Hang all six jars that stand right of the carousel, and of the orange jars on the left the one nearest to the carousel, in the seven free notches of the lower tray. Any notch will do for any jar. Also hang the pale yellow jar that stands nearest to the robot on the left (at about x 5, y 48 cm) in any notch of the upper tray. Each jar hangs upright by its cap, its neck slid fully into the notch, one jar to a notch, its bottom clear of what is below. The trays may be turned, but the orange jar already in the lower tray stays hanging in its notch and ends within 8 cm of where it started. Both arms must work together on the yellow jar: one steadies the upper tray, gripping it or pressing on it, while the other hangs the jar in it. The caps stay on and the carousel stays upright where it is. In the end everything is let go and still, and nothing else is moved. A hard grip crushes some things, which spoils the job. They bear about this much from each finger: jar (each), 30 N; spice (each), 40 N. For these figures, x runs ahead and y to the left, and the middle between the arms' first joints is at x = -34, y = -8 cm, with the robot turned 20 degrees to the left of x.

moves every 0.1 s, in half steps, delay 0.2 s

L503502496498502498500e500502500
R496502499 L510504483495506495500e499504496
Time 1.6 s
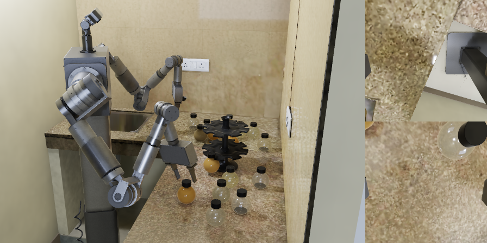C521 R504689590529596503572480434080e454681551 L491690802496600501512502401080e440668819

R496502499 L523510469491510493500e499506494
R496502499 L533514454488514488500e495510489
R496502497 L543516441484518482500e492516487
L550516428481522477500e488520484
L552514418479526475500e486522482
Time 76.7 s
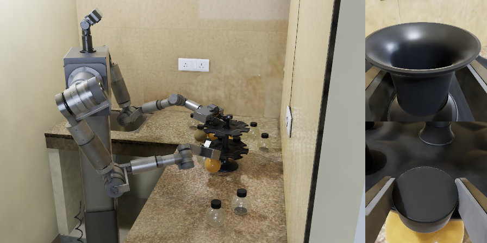C521 R538710697548544576584500446040e429693610 L558675714574516434433501426038e428687789

R486502510500510500500
R488502510500512500500
R486502516500510502500
R486500516500510502500e486502500
R488500514502512500500e487504494
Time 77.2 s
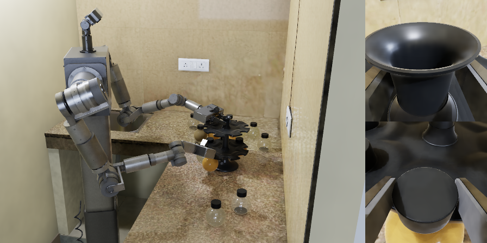C521 R535710700557544569577500436040e421694613 L558675714574516434433501426038e428687789

R488500516500510498500
R488502514500510502500
R488500516500510502500e486498512
R490500517500510500500e489500507
R492500515500510500500
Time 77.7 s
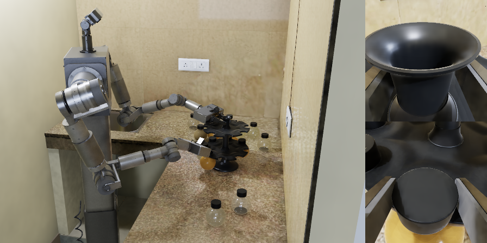C521 R532710703563544564571501429040e416693616 L558675714574516434433501426038e428687789

R495500509500506502500
R492500511500504502500e501502496
R494498511500508500500e501502494
R497500508500506498500
R495500509500506500500
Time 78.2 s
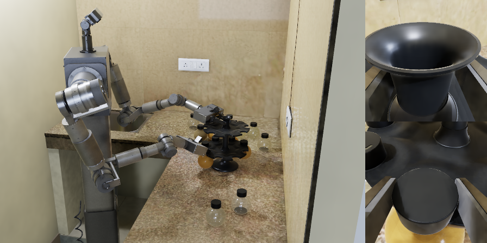C521 R530710707568545558564503423040e413692619 L557675714574516434433501426038e428687789

R495502509500506502500
R494500511502506500500e505502497
R497500508e515508482
R499500506498502498500
R499500504500506498500
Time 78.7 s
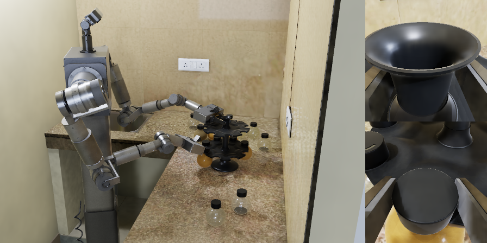C521 R529709710571544555559504420040e412692621 L557675714574516434433501426038e428687789

R495500505e503502494
R495502507500504500500e512506486
R499502504
hold
R500500502500502498500
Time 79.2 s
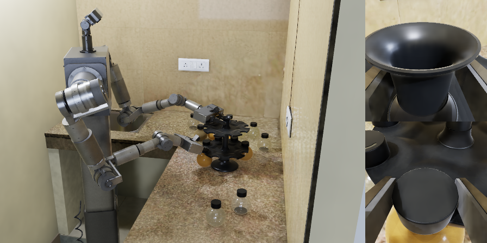C521 R529710711574544552556503417040e413692620 L557675714574516434433501426038e428687789

R499500504500504498500e507504491
R497502506500504498500e514506488
R499498506
R497500504500502498500
R497500504500504500500
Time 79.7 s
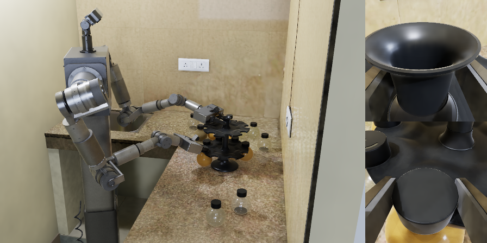C521 R528709712576542550554503416040e414693619 L557675714574516434433501426038e428687789

R497502504500504500500e511502493
R499500504e523508481
R504500501
R506500499501500496500
hold
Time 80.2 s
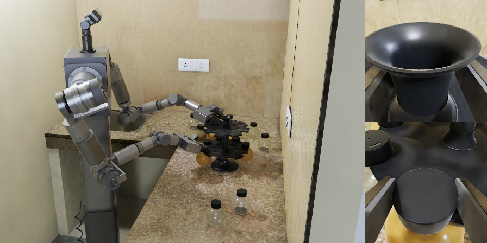C521 R528709713577541548552503415040e415693618 L557675714574516434433501426038e428687789

Re511502491
Re511502491
hold
hold
hold
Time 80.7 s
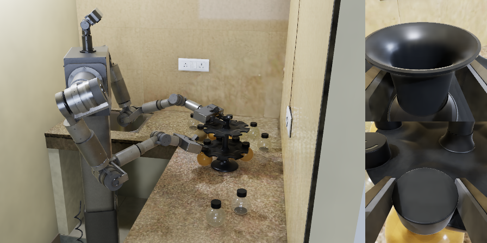C521 R529709713578540548552502415040e417693617 L557675714574516434433501426038e428687789

R502500502495500509500
R502500502489500519500
R503494505492500515500
R503494505e540500487
R504496503500500498500e538506473
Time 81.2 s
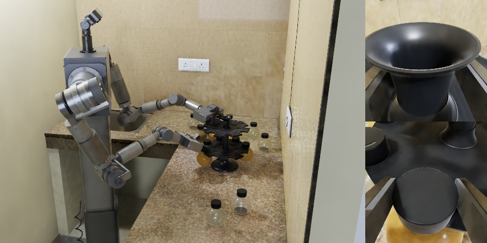C521 R529709714574549546552502415040e420692619 L557675714574516434433501426038e428687789

R506498497
hold
hold
hold
R500500498500500500526
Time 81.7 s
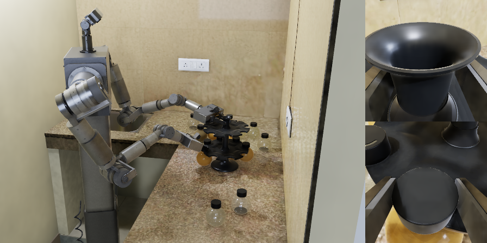C521 R529709714574550546552502415040e425692617 L557675714574516434433501426038e428687789

R500502498500500500526
R500500500500500500510
hold
hold
hold
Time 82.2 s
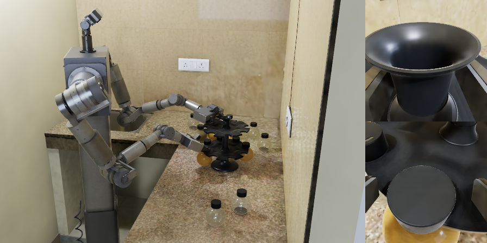C521 R529710713574550546552502415066e425692617 L557675714574516434433501426038e428687789

R500496500
R500492500
R494484497
R489478494e519504482
R491480495e525504477
R493478491
R489478490
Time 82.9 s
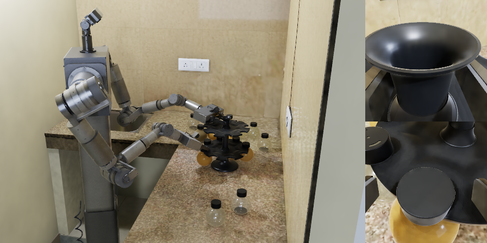C521 R527707713573551545552502414066e426693616 L557675714574516434433501426038e428687789

R485478492
R487482492e514502484
R493492495e518502484
R503496496
hold
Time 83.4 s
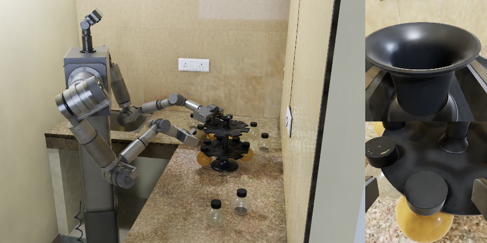C521 R524702711573551545552502414066e428693613 L557675714574516434433501426038e428687789

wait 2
R505500491e505500497
R521500469497500506500e514500490
R539496439494500511500e525498481
R553486412496498514500e534498470
R559470395498494512500e540498461
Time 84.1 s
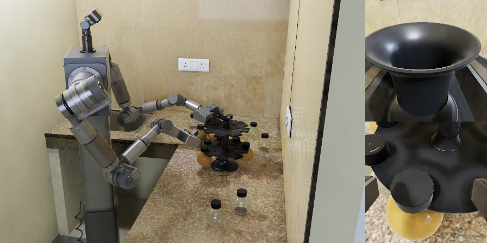C521 R526702706571554545552502415066e431693610 L557675714574516434433501426038e428687789

R558452387501490510500e545494456
R555432382503486505500e549492452
R545414383504480499500e550488448
R533402392505478493500e547486450
R522396398506478487500e543486454
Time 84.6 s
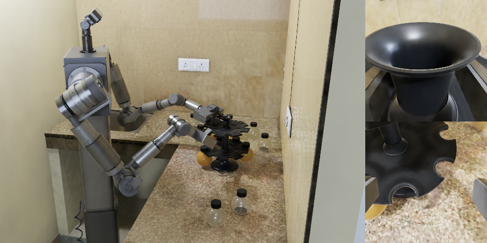C521 R538690680560560553562507422066e441692600 L557675714574516434433501426038e428687789

R512406413504480482500e534488458
R505426434504486484500e525490467
R504456458501492490500e515494480
R502482482e507496493
R503496496
